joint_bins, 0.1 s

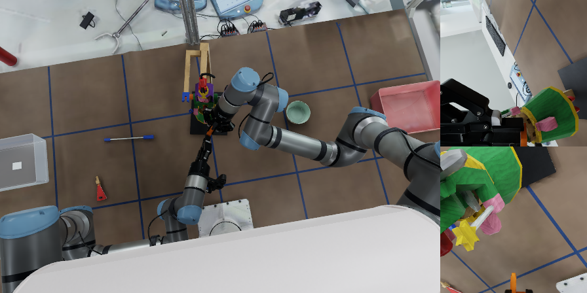R joints 43 -45 104 -91 141 110, 416 -16 314, -22 42 -88, -65 -73 -19, 17. L joints -2 -121 -116 -122 -30 65, 374 11 323, 87 -33 -37, -21 42 -88, 21. Camera 155 -8 1347, 18 -3 -98, -18 -98 -1

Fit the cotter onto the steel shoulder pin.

128 128 128 128 128 128 0 127 128 129 128 127 128 61
